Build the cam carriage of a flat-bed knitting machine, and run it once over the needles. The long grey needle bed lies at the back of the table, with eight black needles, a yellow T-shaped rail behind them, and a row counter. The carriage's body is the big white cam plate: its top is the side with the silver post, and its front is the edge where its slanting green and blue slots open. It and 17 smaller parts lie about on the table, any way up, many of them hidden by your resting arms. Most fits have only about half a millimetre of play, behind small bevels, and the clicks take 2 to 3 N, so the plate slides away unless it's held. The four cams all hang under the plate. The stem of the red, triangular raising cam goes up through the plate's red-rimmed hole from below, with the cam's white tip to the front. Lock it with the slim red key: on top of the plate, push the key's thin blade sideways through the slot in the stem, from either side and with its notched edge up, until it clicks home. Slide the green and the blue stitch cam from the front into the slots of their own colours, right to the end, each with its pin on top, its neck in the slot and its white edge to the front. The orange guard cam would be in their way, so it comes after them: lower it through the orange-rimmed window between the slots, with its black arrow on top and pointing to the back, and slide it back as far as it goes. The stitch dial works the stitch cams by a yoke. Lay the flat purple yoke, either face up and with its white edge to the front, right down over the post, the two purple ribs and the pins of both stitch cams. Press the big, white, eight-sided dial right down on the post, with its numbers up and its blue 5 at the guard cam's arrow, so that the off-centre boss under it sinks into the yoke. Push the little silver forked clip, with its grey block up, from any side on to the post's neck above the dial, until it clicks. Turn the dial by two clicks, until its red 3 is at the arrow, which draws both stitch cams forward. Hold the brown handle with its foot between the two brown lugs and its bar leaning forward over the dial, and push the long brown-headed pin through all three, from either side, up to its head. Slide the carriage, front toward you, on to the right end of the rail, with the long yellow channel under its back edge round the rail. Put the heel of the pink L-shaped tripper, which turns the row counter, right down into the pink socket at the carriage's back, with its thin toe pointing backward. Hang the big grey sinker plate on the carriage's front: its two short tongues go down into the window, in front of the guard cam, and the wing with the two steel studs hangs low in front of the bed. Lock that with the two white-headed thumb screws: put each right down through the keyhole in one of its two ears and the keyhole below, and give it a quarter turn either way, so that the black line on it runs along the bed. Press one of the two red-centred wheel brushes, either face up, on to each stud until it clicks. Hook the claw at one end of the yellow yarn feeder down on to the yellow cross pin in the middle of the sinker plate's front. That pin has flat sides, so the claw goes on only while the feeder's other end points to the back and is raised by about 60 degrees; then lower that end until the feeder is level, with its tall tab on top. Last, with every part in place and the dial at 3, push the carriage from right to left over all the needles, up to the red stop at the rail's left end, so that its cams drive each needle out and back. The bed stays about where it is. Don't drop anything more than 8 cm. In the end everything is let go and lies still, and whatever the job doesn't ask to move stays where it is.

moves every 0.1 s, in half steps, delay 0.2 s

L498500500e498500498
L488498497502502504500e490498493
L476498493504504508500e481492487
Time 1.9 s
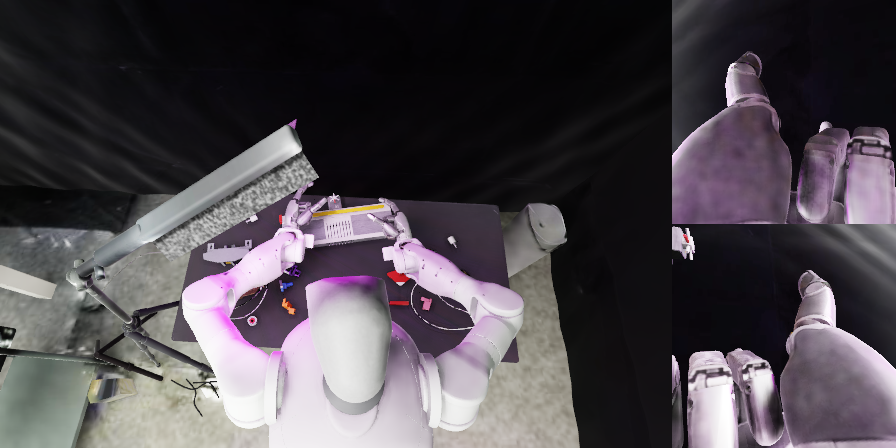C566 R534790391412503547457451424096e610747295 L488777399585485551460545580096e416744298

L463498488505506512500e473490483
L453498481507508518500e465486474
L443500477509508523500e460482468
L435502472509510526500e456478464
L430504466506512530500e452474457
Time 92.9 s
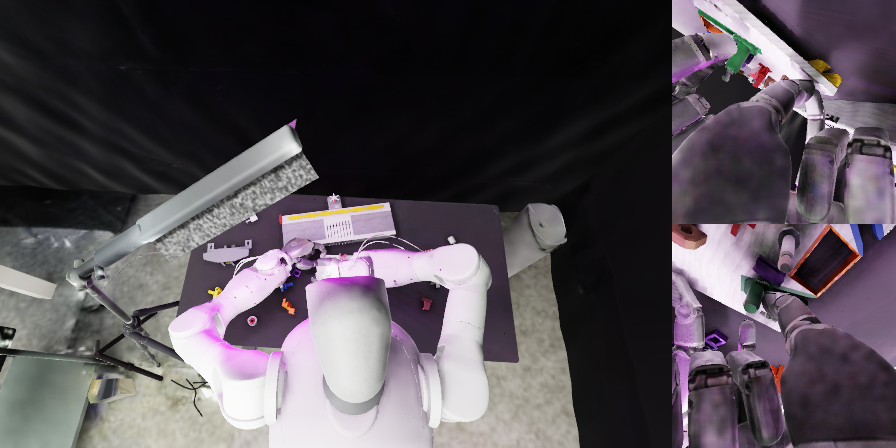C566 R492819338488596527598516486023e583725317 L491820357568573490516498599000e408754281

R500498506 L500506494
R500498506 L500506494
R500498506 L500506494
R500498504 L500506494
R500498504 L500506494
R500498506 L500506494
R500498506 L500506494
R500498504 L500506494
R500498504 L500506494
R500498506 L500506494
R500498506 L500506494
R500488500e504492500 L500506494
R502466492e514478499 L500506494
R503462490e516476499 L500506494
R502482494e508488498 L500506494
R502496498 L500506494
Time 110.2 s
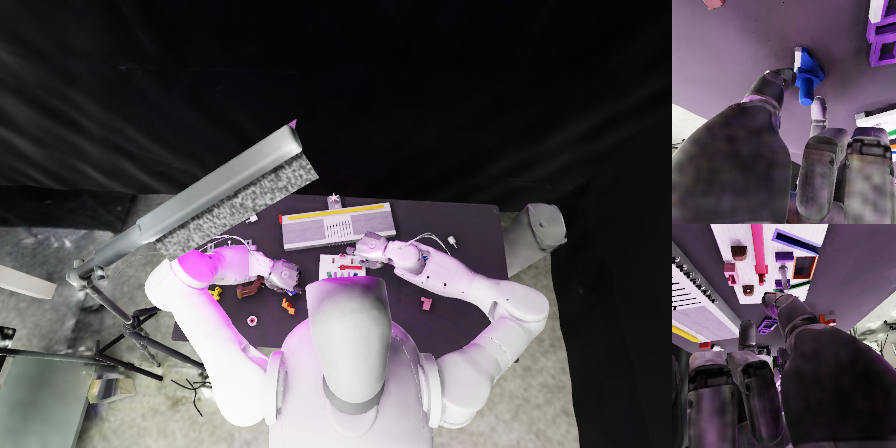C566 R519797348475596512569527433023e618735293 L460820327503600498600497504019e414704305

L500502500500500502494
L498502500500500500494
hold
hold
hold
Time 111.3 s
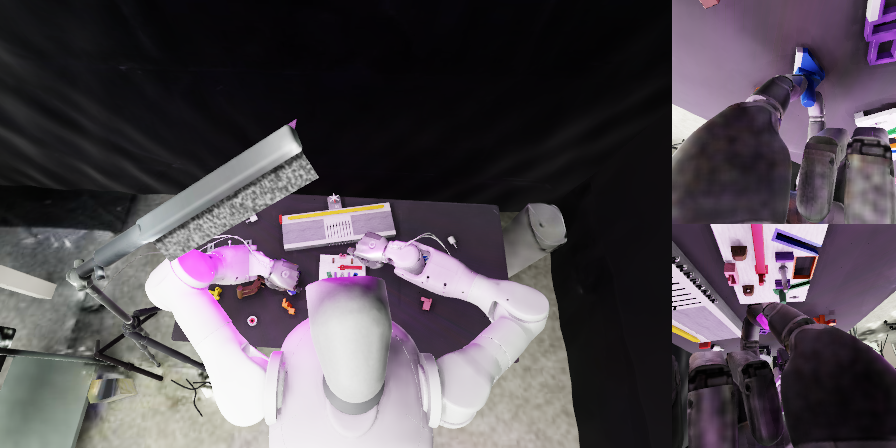C566 R519797348475596512569527433000e618735293 L461820328503600498600497504009e414704305

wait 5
R500508502492504506500e498510498
R499530510473518519500e492534494
R501554516454534534500e485560483
R509574521444546543500e481576473
R523580523444552545500e480576463
R531574518452548539500e484564461
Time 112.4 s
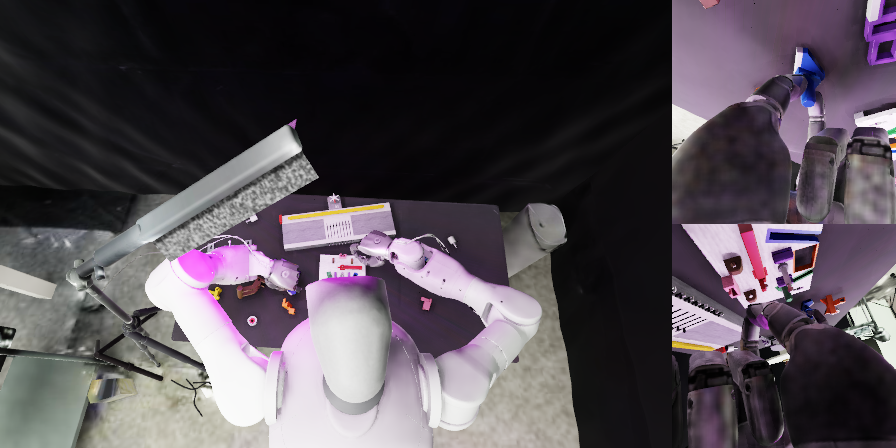C566 R520805351458591495550519416000e616743290 L461820328503600498600497504009e414704305

R524550509471532524500e489540473
R510520503489512509500e497516490
hold
hold
hold
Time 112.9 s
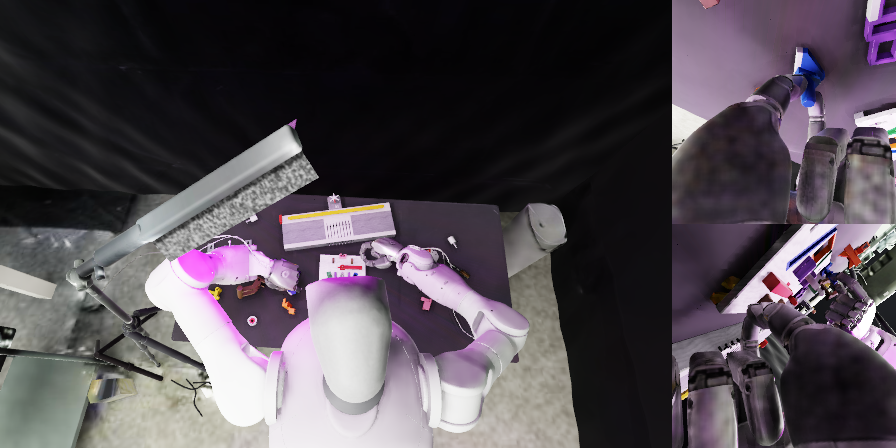C566 R525818354436575486521500402000e613755284 L461820328503600498600497504009e414704305

hold
L510498497e496500498
L537486490498492498494e488500491
L565468483496486494494e479500483
L585450481496484492494e471500474
L589434477496484492494e468502470
L583426474496486494494e468502468
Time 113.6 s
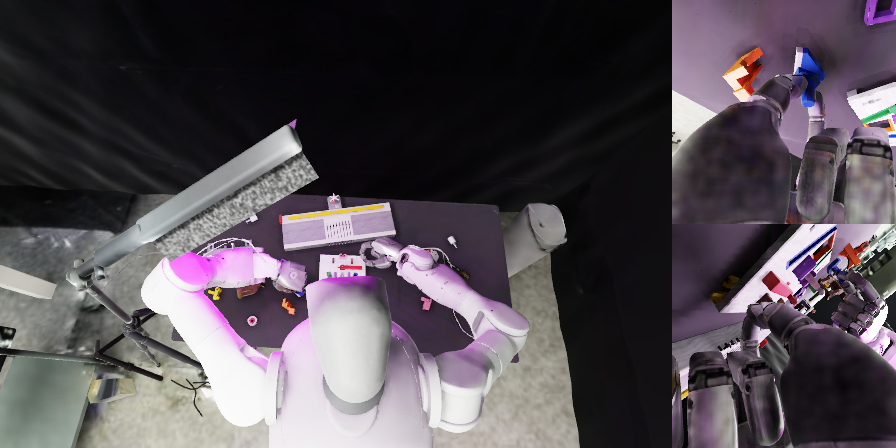C566 R525817355435575486521500402000e613755284 L471815325506600496599495511009e411704303

L569426476496490496494e472502470
L549438479498494496494e477502475
L527462485e485502483
L508486496e494500494
hold
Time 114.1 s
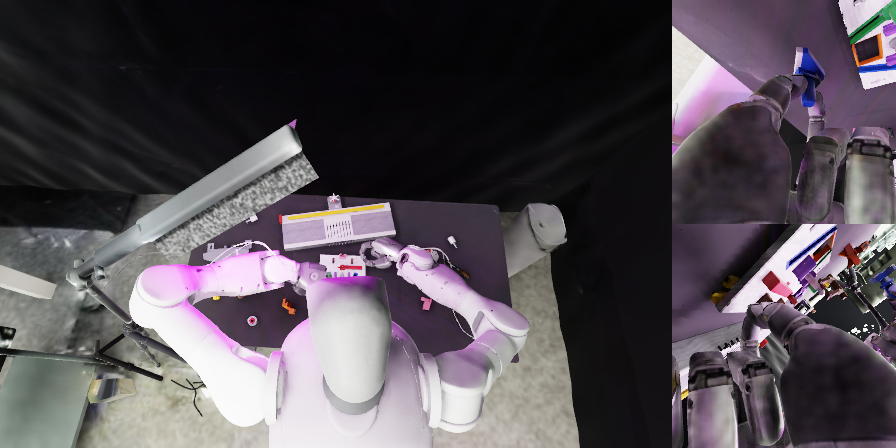C566 R525817355435575486521500402000e613755284 L489798319511599494598491520009e404704296

hold
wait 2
L504502498498498500494e500504502
L514510497500496500494e502516506
L526520497500494500494e505530510
L536530496500490500494e507546512
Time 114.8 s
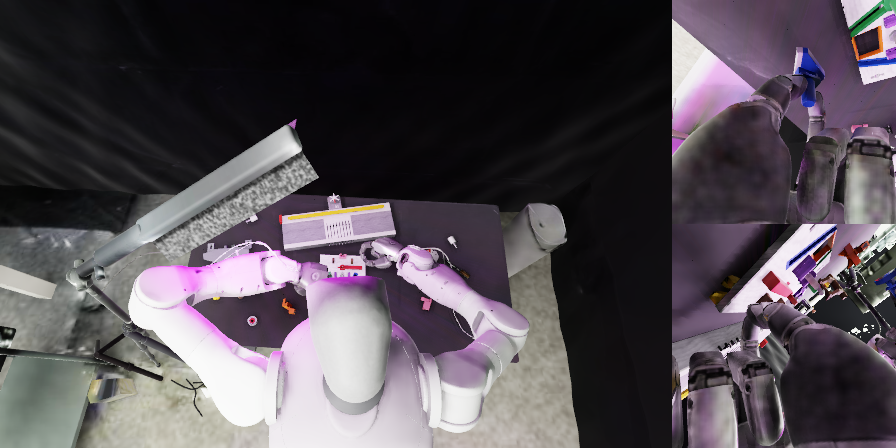C566 R525817355435575486521500402000e613755284 L490797318511599494597490521009e403706295

L546536494500486502494e507560510
L552538493500482500494e510572509
L552538495502480498494e510578501
L550536497502476498494e510584493
L546536498502472500494e511588485
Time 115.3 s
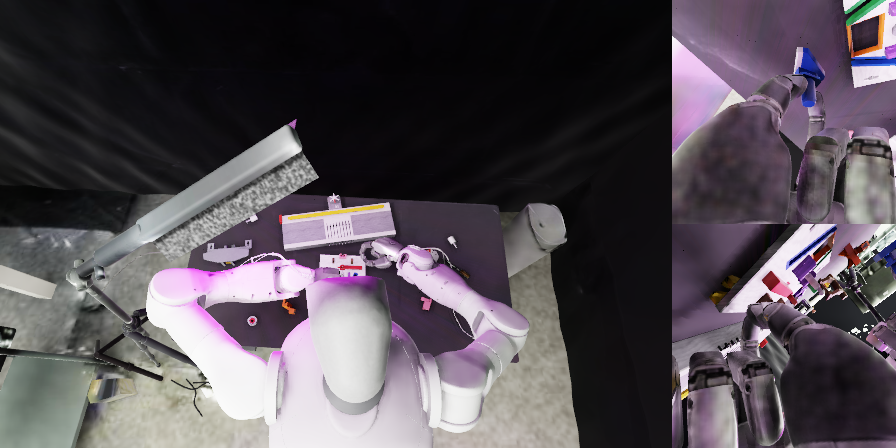C566 R525817355435575486521500402000e613755284 L502805318512599497594490533009e405720297

L538534502500468500494e511586477
L528530505500468500494e512580471
L516530507500468502494e510572464
L506526508500470504494e508562464
L498522508500474504494e506550466
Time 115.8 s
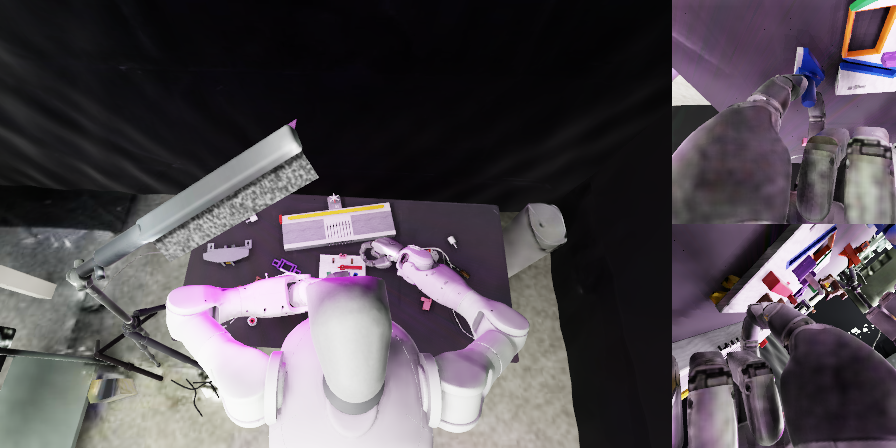C566 R525817355435575486521500402000e613755284 L512814319512599502581489558009e408741292

L496518506500480504494e505536472
L496512502500488502494e503520484
L498504500e500506494
hold
hold
